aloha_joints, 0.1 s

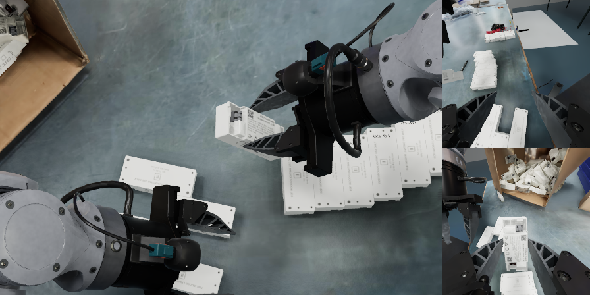R joints 11 -39 -44 -104 68 3 32, 350 -41 170, -2 74 -68, 99 -6 -9, 37. L joints -6 -40 54 -130 -51 4 1, 209 -7 127, 3 -73 -68, -100 4 -8, 63. Camera 109 -6 857, 30 0 -95, 0 -100 0
[-0.100, -0.696, 0.942, -2.264, -0.893, 0.069, 0.015, 0.80, 0.183, -0.677, -0.760, -1.821, 1.190, 0.047, 0.550, 0.48]

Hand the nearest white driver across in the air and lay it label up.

[-0.096, -0.767, 0.935, -2.251, -0.921, 0.174, 0.033, 0.81, 0.156, -0.817, -0.741, -1.753, 1.228, 0.157, 0.487, 0.32]
